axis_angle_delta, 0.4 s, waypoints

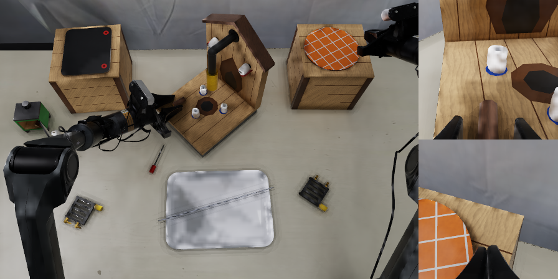R 617 -388 195, 79 30 -53, 35 -94 0, 0. L 506 105 63, 53 -79 -31, -83 -56 0, 30. Camera 4 6 852, 45 0 -89, 0 -100 -1

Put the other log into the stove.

right position: -0.1 0.0 0.0; rotation: -0.32 0.94 0.08 0.4
left position: 0.1 0.1 0.0; rotation: -0.46 0.80 0.38 0.3; gripper: 0.6
